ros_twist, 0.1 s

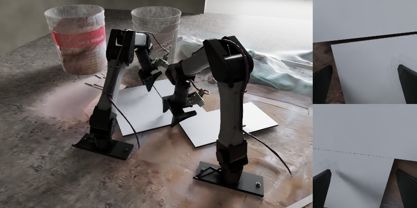R 237 40 20, 12 10 -99, -77 -62 -16, 87. L 455 225 23, 5 -33 -94, -80 -58 16, 86. Camera -530 -154 644, 78 26 -57, 32 -95 0

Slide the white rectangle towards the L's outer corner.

right_twist: {linear: {x: 0.009, y: 0.003, z: 0.000}, angular: {x: 0.04, y: -0.03, z: 0.00}}
right_gripper: {position: 0.087}
left_twist: {linear: {x: -0.012, y: -0.011, z: 0.001}, angular: {x: 0.00, y: 0.00, z: 0.00}}
left_gripper: {position: 0.087}
